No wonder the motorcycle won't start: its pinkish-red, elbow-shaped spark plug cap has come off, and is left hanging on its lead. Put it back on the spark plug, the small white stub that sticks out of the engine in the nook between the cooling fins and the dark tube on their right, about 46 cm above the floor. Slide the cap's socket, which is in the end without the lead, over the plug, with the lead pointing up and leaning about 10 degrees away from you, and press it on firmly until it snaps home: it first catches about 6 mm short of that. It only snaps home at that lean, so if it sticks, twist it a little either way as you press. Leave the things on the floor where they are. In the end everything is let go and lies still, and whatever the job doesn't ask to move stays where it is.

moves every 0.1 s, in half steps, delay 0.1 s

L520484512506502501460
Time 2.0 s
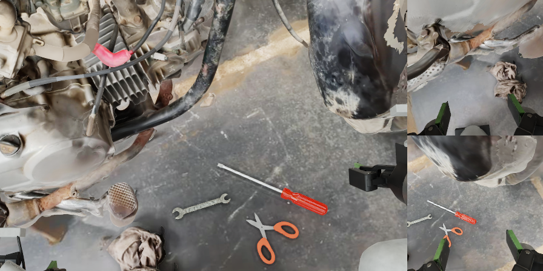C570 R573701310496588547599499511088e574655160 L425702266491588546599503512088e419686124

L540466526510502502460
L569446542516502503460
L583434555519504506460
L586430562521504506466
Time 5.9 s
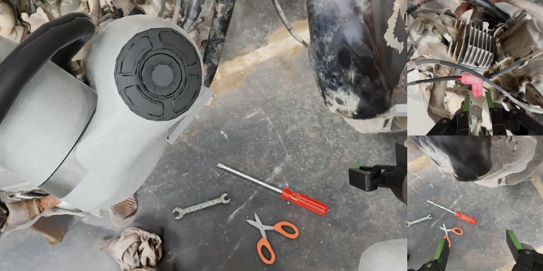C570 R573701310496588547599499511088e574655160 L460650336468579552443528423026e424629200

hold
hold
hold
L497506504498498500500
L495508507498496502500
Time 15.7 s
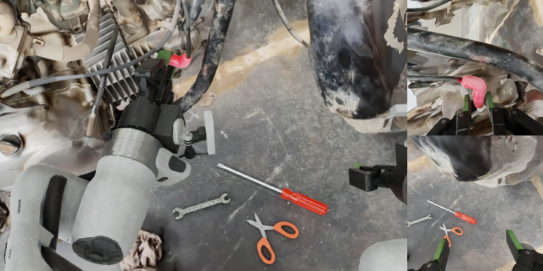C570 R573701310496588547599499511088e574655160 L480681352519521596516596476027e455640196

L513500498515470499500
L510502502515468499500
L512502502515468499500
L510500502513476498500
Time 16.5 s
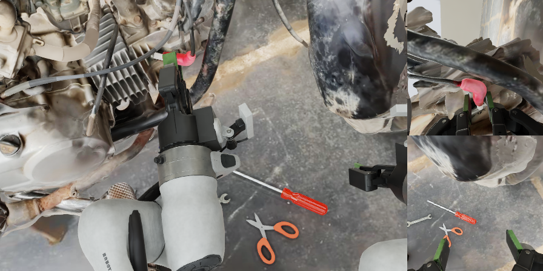C570 R573701310496588547599499511088e574655160 L481681352485505599521598499027e489678184

L504502501
L506504501
L504504501
hold
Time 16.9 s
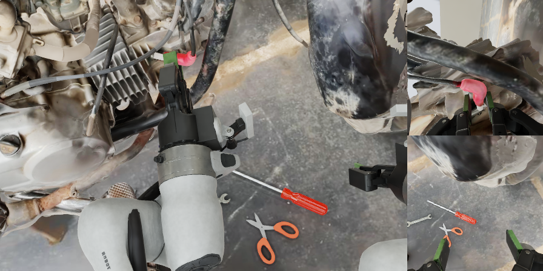C570 R573701310496588547599499511088e574655160 L482681352486505599522598498027e488677184

hold
hold
L500500500500500500473
L500500500500500500473
L500500500496502499477
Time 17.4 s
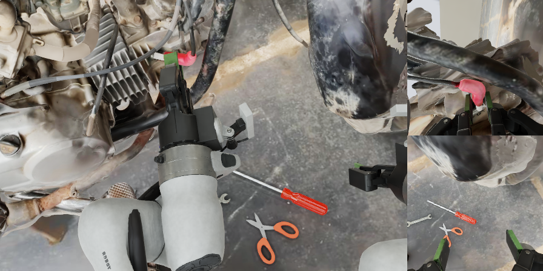C570 R573701310496588547599499511088e574655160 L482681352486505599522598498020e488677184

L500500498494504501483
L499498496491510502484
L499498494489512504484
L497500493489514504490
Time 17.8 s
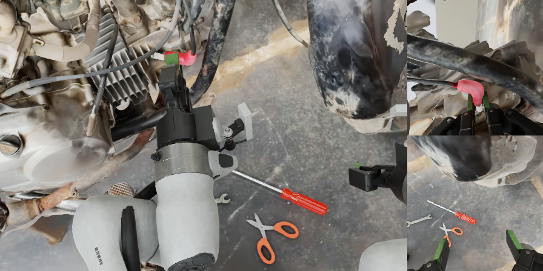C570 R573701310496588547599499511088e574655160 L482681352490509599520598493017e484670184

L499500494487514504490
L497502493489512504490
L499502494491510502490
L501502494496506501490
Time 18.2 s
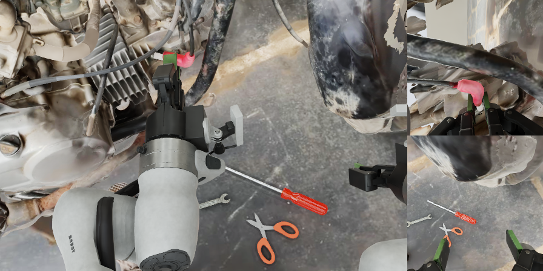C570 R573701310496588547599499511088e574655160 L482681351498517599517597483017e475656186

L499502496
hold
hold
hold
hold
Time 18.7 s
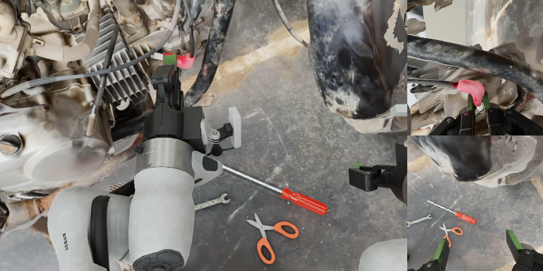C570 R573701310496588547599499511088e574655160 L482681351500518598516597482017e472654186

hold
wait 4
L502502500499498496490
L504504503498496491490
L504500503498496491490
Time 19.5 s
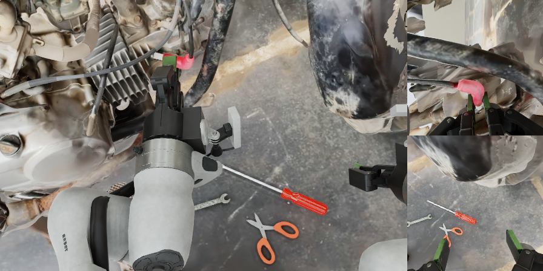C570 R573701310496588547599499511088e574655160 L482681351500519598518596481017e472653186

L502500502499496494490
L496500501
L496500501
L491500502
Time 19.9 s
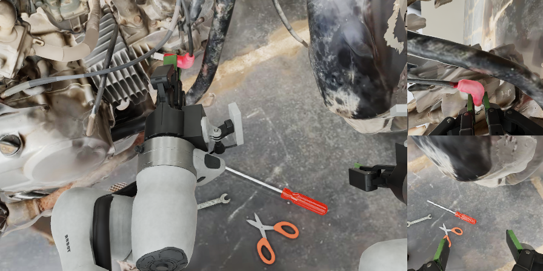C570 R573701310496588547599499511088e574655160 L482681351499520598522596481017e472653186

L489500504
L489500506
L491502506
L487502506
